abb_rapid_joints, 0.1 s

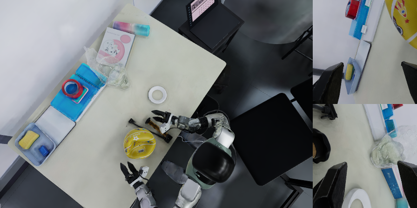R joints -19 -34 41 -18 -33 34 -1, 340 -79 97, 93 27 -24, 32 -30 90, 51. L joints 14 86 -13 -17 -3 -8 19, 302 220 159, 93 -30 -20, -29 -30 -91, 59. Camera 194 104 1284, 14 -20 -97, -82 -58 0
T_ROB_R: MoveAbsJ [-18.6,-34.3,40.9,-18.4,-33.4,34.3,-0.9], vmax, fine, tool0;
T_ROB_R: g_MoveTo 51.3;
T_ROB_L: MoveAbsJ [14.2,85.8,-12.6,-16.5,-3.3,-7.7,18.7], vmax, fine, tool0;
T_ROB_L: g_MoveTo 59.0;

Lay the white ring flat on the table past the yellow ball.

T_ROB_R: MoveAbsJ [-16.6,-32.5,33.2,-18.4,-25.3,35.3,0.3], vmax, fine, tool0;
T_ROB_R: g_MoveTo 50.8;
T_ROB_L: MoveAbsJ [15.4,90.2,-4.3,-23.1,-21.1,-5.2,14.2], vmax, fine, tool0;
T_ROB_L: g_MoveTo 58.2;
